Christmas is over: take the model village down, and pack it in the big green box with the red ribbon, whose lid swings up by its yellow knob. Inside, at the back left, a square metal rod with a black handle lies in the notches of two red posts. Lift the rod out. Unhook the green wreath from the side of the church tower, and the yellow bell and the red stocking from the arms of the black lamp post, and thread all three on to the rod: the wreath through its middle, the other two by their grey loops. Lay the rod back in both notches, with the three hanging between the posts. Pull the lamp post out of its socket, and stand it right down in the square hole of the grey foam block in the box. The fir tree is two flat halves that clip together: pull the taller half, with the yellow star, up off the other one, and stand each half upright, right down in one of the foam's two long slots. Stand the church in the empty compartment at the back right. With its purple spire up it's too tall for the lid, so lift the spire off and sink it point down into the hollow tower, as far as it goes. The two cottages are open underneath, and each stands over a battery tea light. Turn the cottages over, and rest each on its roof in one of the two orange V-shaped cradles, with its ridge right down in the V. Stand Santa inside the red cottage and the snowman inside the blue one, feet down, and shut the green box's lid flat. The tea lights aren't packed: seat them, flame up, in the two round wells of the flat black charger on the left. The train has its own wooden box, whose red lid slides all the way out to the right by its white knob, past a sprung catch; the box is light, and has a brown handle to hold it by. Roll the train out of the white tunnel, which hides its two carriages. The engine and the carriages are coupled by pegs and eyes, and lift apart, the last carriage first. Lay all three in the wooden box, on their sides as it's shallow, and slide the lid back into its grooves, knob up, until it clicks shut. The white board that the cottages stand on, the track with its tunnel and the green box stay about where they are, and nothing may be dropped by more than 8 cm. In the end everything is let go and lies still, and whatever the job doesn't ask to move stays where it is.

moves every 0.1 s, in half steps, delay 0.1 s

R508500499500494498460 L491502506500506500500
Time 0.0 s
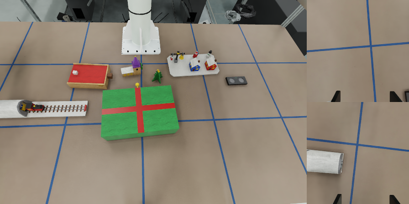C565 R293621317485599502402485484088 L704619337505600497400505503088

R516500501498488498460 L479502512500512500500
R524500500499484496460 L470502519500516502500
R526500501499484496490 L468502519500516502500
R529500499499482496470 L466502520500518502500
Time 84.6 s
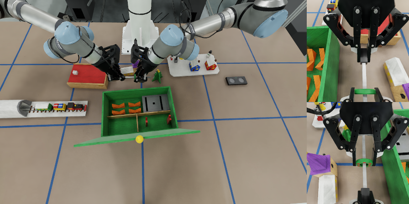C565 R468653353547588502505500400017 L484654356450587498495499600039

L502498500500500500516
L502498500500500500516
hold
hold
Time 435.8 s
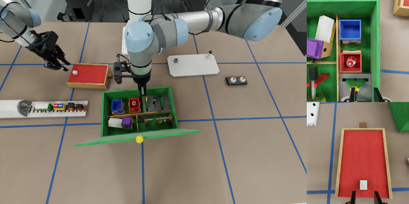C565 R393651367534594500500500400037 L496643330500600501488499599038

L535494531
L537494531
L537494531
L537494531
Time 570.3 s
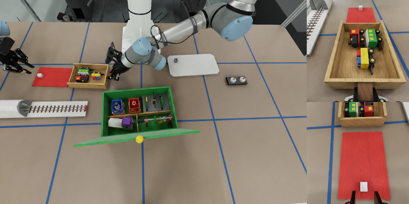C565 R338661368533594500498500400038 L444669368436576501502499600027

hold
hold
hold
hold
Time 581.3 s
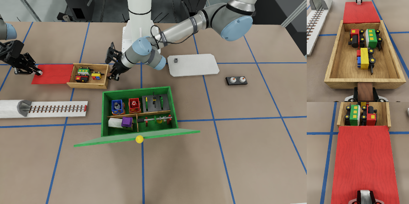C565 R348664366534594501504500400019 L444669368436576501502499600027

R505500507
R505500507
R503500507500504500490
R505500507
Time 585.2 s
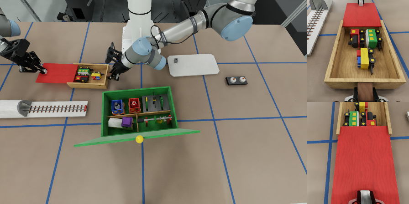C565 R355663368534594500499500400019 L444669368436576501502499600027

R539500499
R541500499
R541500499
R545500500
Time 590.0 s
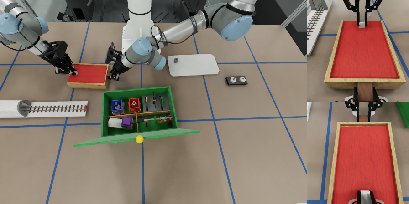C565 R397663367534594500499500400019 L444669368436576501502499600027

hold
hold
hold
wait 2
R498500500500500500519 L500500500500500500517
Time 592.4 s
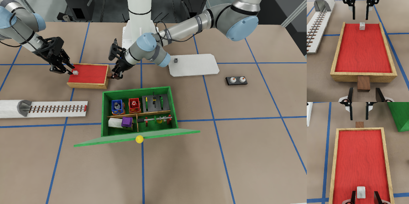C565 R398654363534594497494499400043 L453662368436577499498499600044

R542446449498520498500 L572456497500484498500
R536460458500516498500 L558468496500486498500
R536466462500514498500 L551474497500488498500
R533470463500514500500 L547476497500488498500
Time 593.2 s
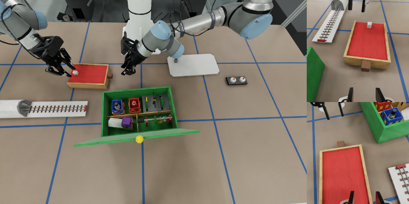C565 R405645353534594492481499402044 L466654368438578493487499599044

R533472465498514498500 L543480498500488500500
R533474465498514498500 L543480498500488498500
R531474465500514498500 L543478498500488498500
R531474465500512500500 L543478498500488498500
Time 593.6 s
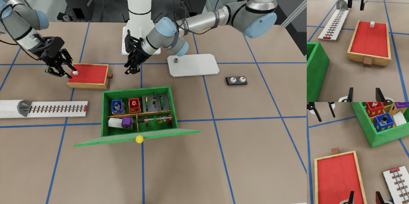C565 R409642349534593490475499403044 L472652368438578490483499598044

R530472467500512500500 L543478498500488498500
R532472467500512500500 L543478496500490500500
R532472467498512498500 L543480496500490500500
R532472467498512498500 L543480496500490500500
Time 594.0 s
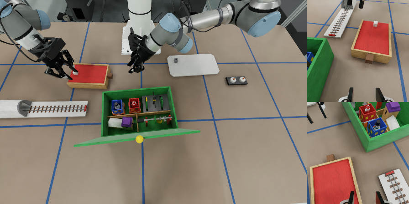C565 R412639345534594489470499405044 L477649368439578487478499598044

R533472465498514498500 L543480498500488498500
R533474465498514500500 L543480498500488498500
R531474465498514500500 L543478498500488498500
R531474465498512500500 L543478498500488498500
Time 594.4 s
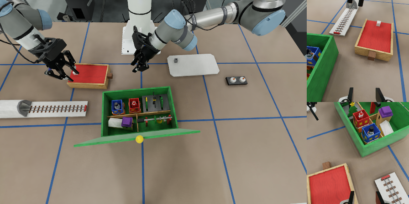C565 R416636341533593486465499406044 L482647367440579485474499596044

R530472467500512500500 L543478498500490498500
R530472467500512498500 L543478498500490500500
R530472467500512498500 L543478498500490500500
R532472467500512498500 L543480498500488500500
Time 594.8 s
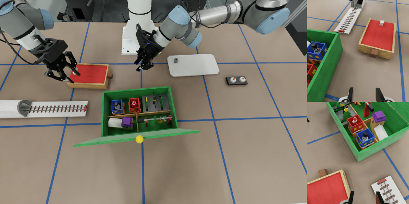C565 R419633337533593484460498408044 L487644367441579482470499595044

R530474467500514500500 L543480496500488498500
R531476465498514500500 L543480496500488498500
R531476465498514500500 L543478496500488498500
R531476465498514500500 L543478498500488498500
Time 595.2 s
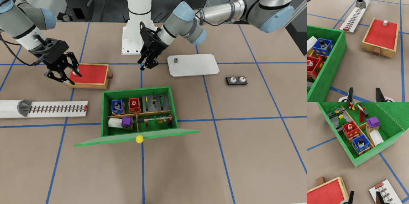C565 R423630333532593482455498410044 L492642367443579480465499594044

R531476465498512500500 L543478498500490500500
R529476465500512500500 L543478498500490500500
R529476465500512500500 L543478498500490500500
R529476467500514498500 L543478498500488498500
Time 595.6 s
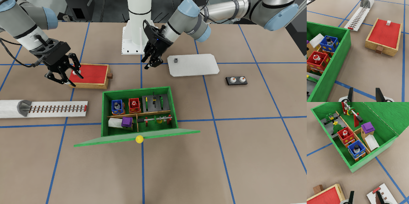C565 R426627329531593480451498413044 L497639367444580477461499592044

R530474467500514498500 L543478498500488498500
R530474467498514498500 L543478498500488498500
R530474467498514500500 L543478498500488498500
R531474465498512500500 L543478498500490500500
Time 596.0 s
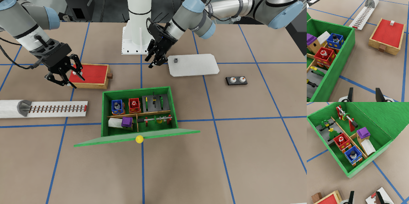C565 R430624325531593478446498416044 L502637367446580475456499590044

R531476465500512500500 L543480498500490500500
R530476467500512500500 L543480498500490500500
R530476467500512500500 L543480496500488498500
R532476467500514500500 L543478496500488498500
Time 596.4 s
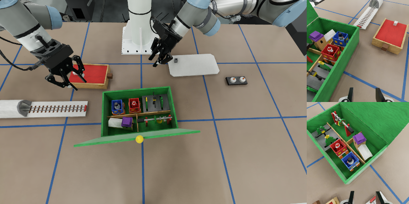C565 R433622321530593477442498419044 L507634367447580473453499588044

R532474467498514500500 L543478496500488498500
R532474467498514500500 L543478498500488498500
R532474467498514500500 L543478498500490500500
R532474467500514498500 L543478498500490500500
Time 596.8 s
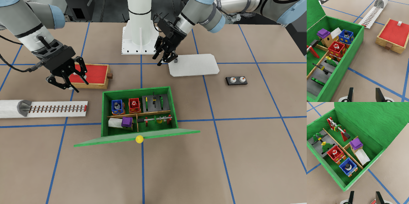C565 R437619317528592475438498422044 L512632366449581470448499586044

R532474467500512498500 L543478498500490500500
R532474469500512498500 L543478498500488498500
R532476469500512500500 L543478498500488498500
R532476469498512500500 L543478498500488498500
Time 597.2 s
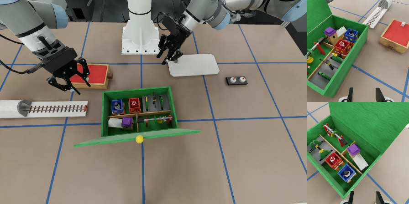C565 R441616314528592473434498425044 L517629366451581468445499583044

R534476470498514500500 L543478498500488498500
R534474470498514500500 L543480498500490500500
R534474470498514500500 L541480497500490500500
R534474470500514500500 L541480497500490500500
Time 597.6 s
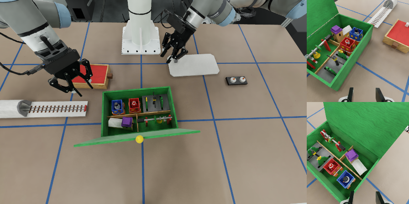C565 R444613310526592471430498429044 L522627366453581466441499581044

R534474470500514500500 L541478497500490498500
R534474470500512500500 L543478498500488498500
R534474470500512498500 L539480497500490498500
R534474470498512498500 L535482498500490500500
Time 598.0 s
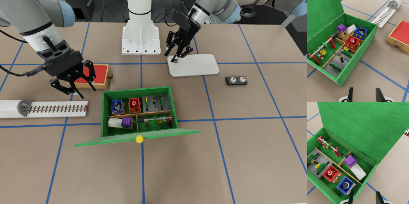C565 R448611306525592470426498433044 L527625366455582465438499578044

R534474472498512498500 L531484498500492500500
R534474472498514500500 L529486499500492500500
R536474472498514500500 L529486499500492500500
R536474472500514500500 L529486499500492498500
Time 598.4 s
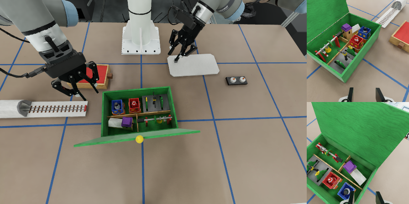C565 R452608303524592468423498437044 L530623366456582463435499576044

R536474472500514500500 L527486499500492498500
R536474472500512500500 L527486499500494498500
R536474472500512500500 L521490498
R536474472498512500500 L514492499
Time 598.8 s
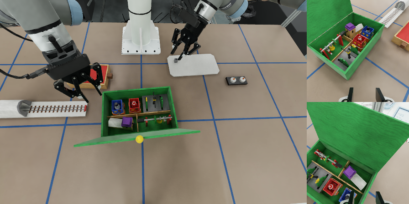C565 R456605300522592467419498441044 L534621366458582462433500574044

R536474472498514498500 L509496498
R536474472498514498500 L504496499
R536474472498514498500
R536474472500514500500
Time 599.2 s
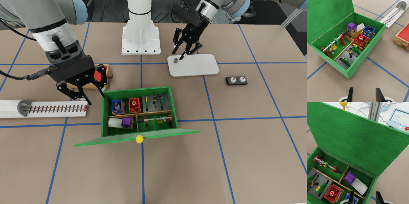C565 R460602297521592466416498445044 L534621365458582462432500574044

R536472472500512500500
R536472472500512500500
R536472472498512500500
R536474472498512500500
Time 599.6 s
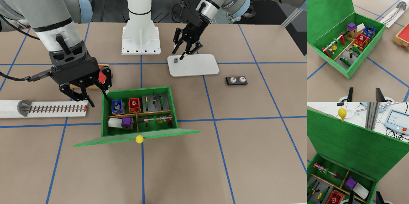C565 R465599293519592465414498450044 L535621365458582462432500574044

R536474472498514500500
R536474472498514500500
R536474472500514498500
R538472472500514498500
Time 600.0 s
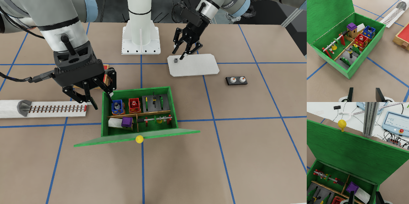C565 R469597290517591463411498455044 L535621365458582462432500574044

R538472472500512498500
R535472474500512500500
R535474474498512500500
R535474474498512500500
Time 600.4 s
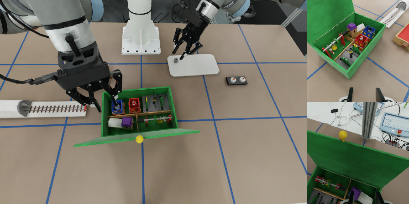C565 R473594287515591463409499459044 L535621365458582462432500574044

R536474472498514500500
R538472472498514500500
R538472472498514500500
R536472472500514500500
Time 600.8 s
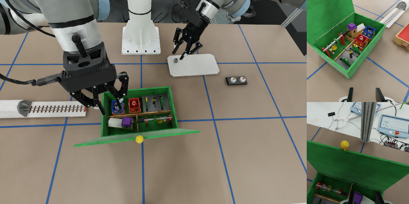C565 R477591284513591461407499464044 L535621365458582462432500574044

R536472472500512498500
R535472474500512498500
R535472474498512498500
R535474474498512500500
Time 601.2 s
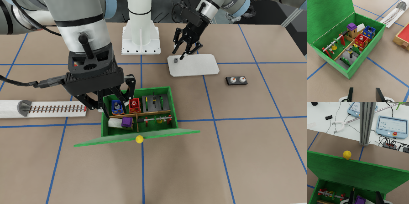C565 R481588280512591461405499469044 L535621365458582462432500574044

R535472474498514500500
R536472472498514500500
R535474474500514500500
R535474476500512500500
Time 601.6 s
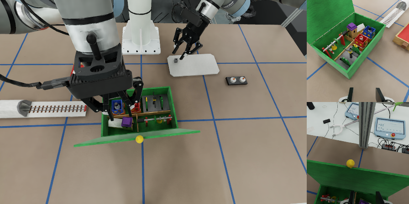C565 R485585277510591459403499474044 L535621365458582462432500574044

R533476478500510500500
R530478479498510500500
R526478480498510500500
R521482484498508500500
